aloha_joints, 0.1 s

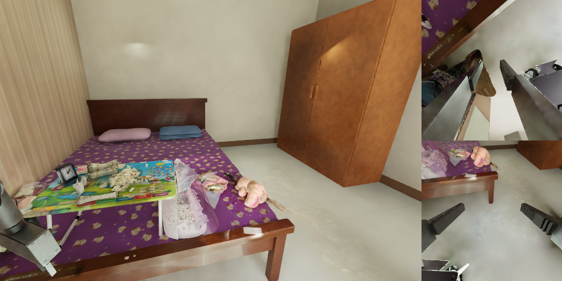R joints 79 -67 -62 -148 36 87 4, 406 -391 -31, 81 2 -59, 4 -100 1, 92. L joints -125 -59 107 -123 -52 131 -25, 481 452 -26, 15 -3 -99, -31 -95 -2, 28. Torso joints 265. Base. Head 0 19. Camera 125 -2 479, 95 1 -32, 2 -100 1
[-2.190, -1.029, 1.875, -2.153, -0.902, 2.280, -0.436, 0.31, 1.380, -1.170, -1.080, -2.583, 0.632, 1.519, 0.068, 1.00, 0.265, 0.000, 0.000, 0.000, 0.000, 0.330]

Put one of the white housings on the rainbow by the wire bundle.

[-2.201, -1.020, 1.877, -2.130, -0.914, 2.279, -0.404, 0.30, 1.380, -1.170, -1.080, -2.583, 0.632, 1.519, 0.068, 1.00, 0.276, 0.000, 0.000, 0.000, 0.000, 0.331]
